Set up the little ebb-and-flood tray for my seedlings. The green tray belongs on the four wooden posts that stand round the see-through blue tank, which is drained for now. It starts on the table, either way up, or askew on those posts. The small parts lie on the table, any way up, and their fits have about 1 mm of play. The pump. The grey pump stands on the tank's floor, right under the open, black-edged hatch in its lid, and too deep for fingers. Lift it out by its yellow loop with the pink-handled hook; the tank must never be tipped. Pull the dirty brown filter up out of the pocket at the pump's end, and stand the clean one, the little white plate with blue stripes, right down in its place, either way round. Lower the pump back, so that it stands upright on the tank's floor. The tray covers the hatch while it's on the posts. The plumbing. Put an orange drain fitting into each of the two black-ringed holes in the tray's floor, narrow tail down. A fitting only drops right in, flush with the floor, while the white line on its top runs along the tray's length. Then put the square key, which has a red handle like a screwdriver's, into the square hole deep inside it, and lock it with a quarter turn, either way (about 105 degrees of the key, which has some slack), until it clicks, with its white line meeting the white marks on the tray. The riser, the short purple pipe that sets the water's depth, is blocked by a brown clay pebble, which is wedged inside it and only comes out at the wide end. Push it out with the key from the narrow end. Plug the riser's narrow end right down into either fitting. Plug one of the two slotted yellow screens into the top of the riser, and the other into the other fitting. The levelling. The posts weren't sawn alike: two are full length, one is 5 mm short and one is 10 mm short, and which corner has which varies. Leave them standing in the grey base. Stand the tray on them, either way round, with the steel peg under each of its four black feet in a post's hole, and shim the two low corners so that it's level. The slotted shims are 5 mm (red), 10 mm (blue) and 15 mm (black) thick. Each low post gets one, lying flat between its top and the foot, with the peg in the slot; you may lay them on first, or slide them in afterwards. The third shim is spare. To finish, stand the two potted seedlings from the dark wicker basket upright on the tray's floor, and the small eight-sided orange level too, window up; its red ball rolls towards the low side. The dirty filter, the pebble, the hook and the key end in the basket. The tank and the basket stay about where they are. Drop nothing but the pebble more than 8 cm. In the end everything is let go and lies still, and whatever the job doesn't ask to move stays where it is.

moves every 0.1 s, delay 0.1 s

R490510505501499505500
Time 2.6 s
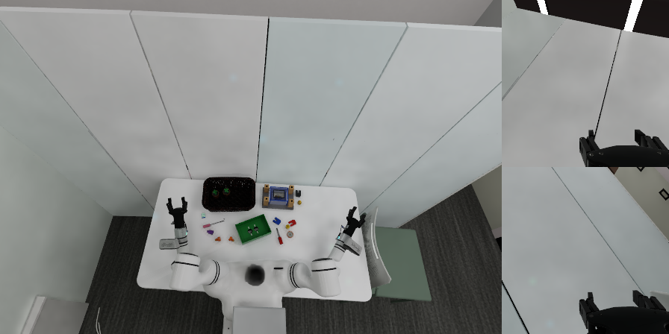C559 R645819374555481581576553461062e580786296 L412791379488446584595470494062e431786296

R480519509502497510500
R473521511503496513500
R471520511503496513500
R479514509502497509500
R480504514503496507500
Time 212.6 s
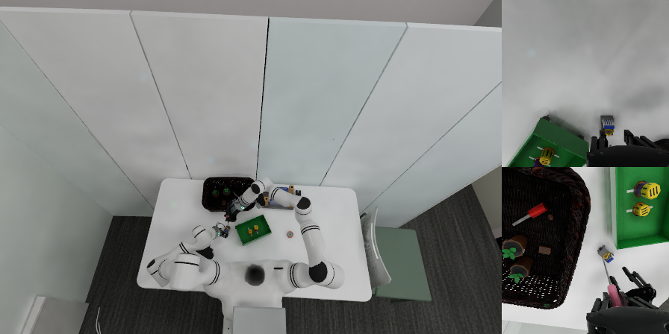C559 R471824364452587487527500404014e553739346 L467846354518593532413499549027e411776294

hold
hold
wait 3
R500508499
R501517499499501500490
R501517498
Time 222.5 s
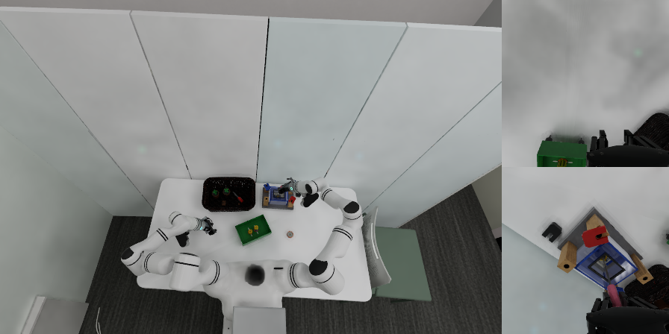C559 R544827409467587537424499435014e597730338 L454837356531593521447499584027e393754300

R500507500
R500507500
R500504500
hold
hold
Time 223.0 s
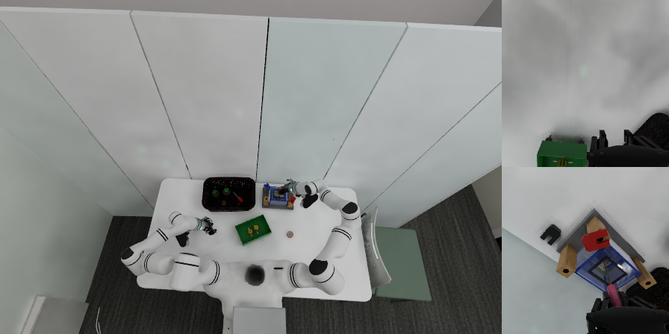C559 R544829409467587537424499435014e597732338 L454837356531593521447499584027e393754300

hold
R502500500
R504501500
R507501500
R509500500
R510499500
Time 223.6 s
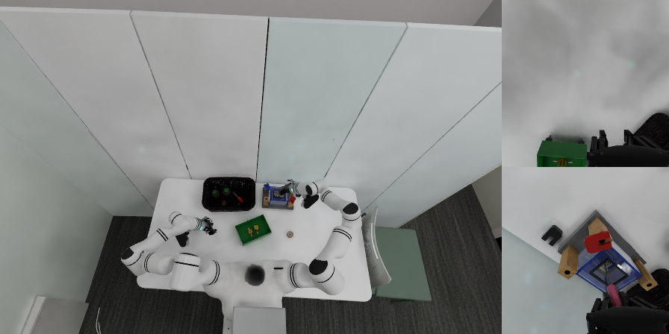C559 R545830409467587537425500434014e597733337 L454837356531593521447499584027e393754300

R510499500
R507495500
R504490500
R501482500
R500476501
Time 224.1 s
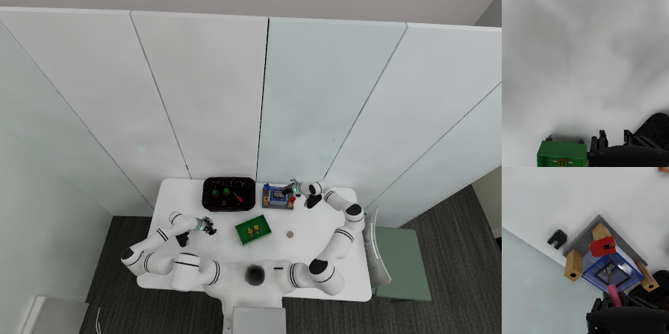C559 R548827408467587537424499435014e600731336 L454837356531593521447499584027e393754300

R500472502
R501471502
R501470502
R501470501
R500481501
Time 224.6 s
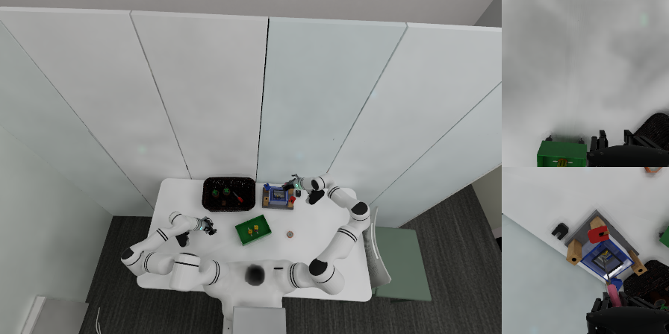C559 R548814408467587537424499435014e601723335 L454837356531593521447499584027e393754300

R500492502
hold
hold
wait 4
R494495499504494497490
R487490498506486494490
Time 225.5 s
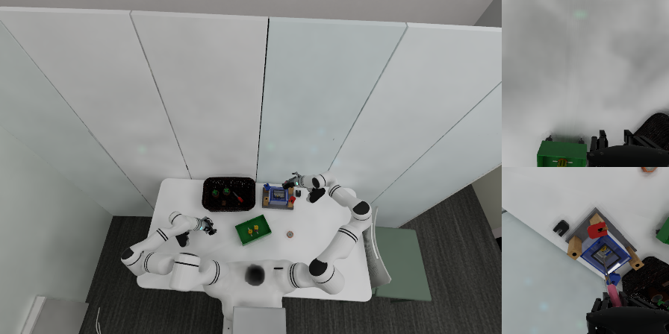C559 R548811408468587538425501434014e601720335 L454837356531593521447499584027e393754300

R482486498507483494490
R483487499507484494490
R483489497507483493490
R483488498508483493490
R482488498508483494490
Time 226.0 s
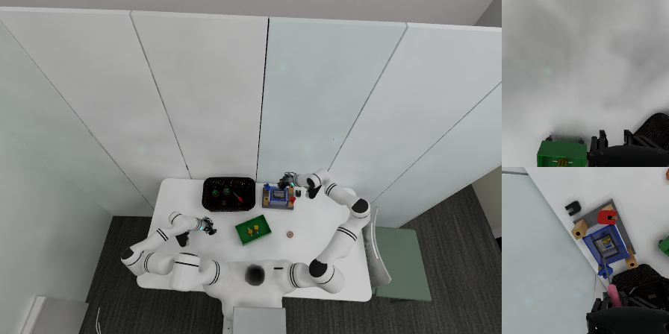C559 R540805408467586538449518416014e599717336 L454837356531593521447499584027e393754300

R483489498507483493490
R483490498507483493490
R481492497507483494490
R482494496507483494490
R482495496507483493490
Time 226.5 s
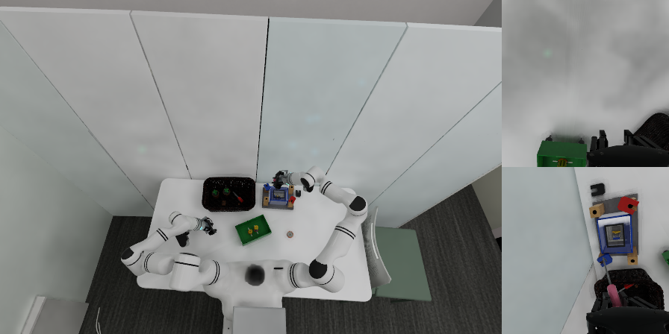C559 R532800407466585539480534408014e596715337 L454837356531593521447499584027e393754300

R482495497507484493490
R481496497507483493490
R481498496507483493490
R481499496507483494490
R482501496508483493490
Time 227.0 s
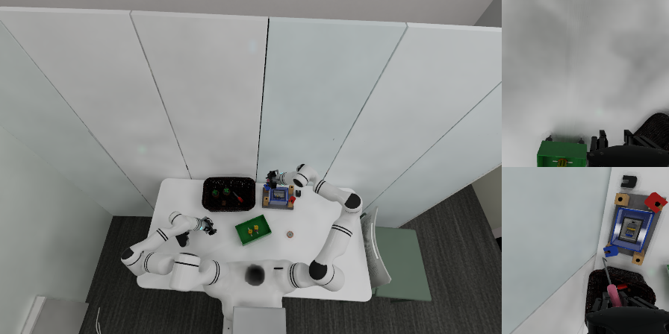C559 R523798406465585540513546412014e591714340 L454837356531593521447499584027e393754300

R482503497508484493490
R481504497508483493490
R481505496507483494490
R481507496507483494490
R481508497507484493490
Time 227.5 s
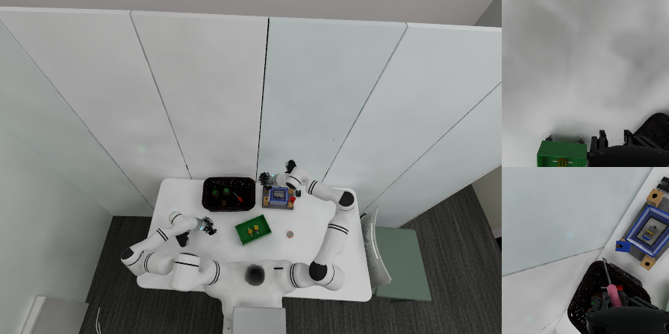C559 R515800405464584540544553428014e586715342 L454837356531593521447499584027e393754300

R481509497508484493490
R481510497508483493490
R481513496507483493490
R481513496507484494490
R481515496508483494490
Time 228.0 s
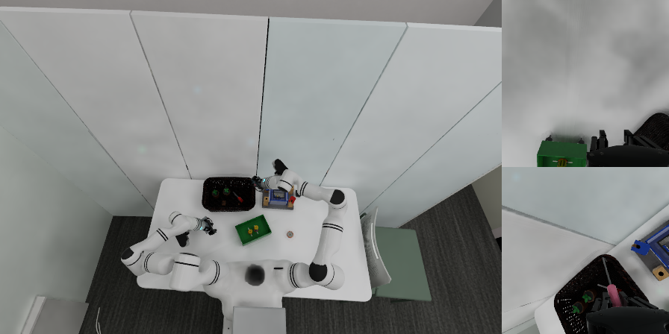C559 R506805405464584541570553452014e580718345 L454837356531593521447499584027e393754300

R481516497508483493490
R480517496507484493490
R480517495507484493490
R481519495508483493490
R480520495508483494490
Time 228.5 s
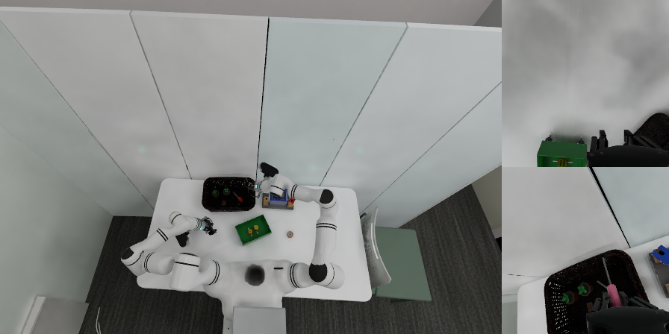C559 R498813404463583542587547483014e572723347 L454837356531593521447499584027e393754300

R480522495507484494490
R481522495507484493490
R480522495508483493490
R480523495508483493490
R480526494507484493490
